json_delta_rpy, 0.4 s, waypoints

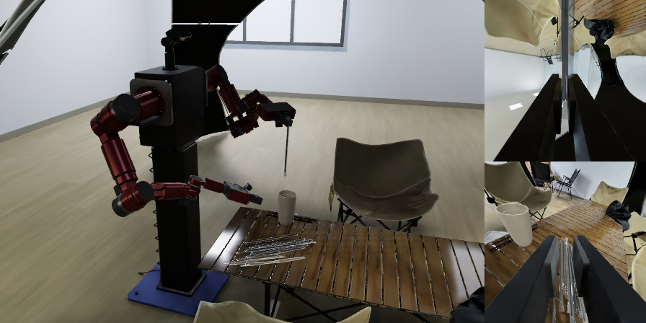R 452 -124 211, 80 46 -39, 56 -81 17, 14. L 533 22 515, 71 -66 -24, 67 74 -4, 5. Camera 952 -1674 976, -32 88 -34, 94 34 0

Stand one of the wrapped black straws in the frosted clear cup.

{"right": {"position": {"x": -22.7, "y": -65.1, "z": -92.8}, "rotation": {"roll": -13.7, "pitch": 28.2, "yaw": -3.2}, "grip": 0.18}, "left": {"position": {"x": -8.0, "y": 55.1, "z": -73.3}, "rotation": {"roll": 0.7, "pitch": -1.3, "yaw": 3.2}, "grip": 0.02}}
